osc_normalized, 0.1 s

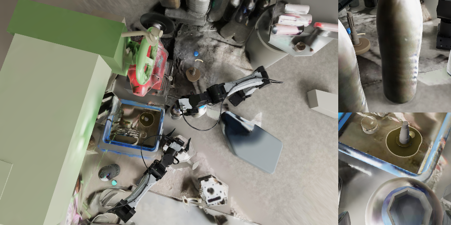R 175 9 257, 32 65 -69, 90 -44 0, 63. L 65 96 210, 28 -94 -20, -96 -28 -1, 97. Camera 70 182 1502, 10 -9 -99, -66 -75 0

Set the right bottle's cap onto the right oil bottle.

[0.000, -0.005, 0.000, -0.008, 0.000, -0.002, -0.28, 0.000, 0.000, 0.000, 0.000, 0.000, 0.000, -0.99]
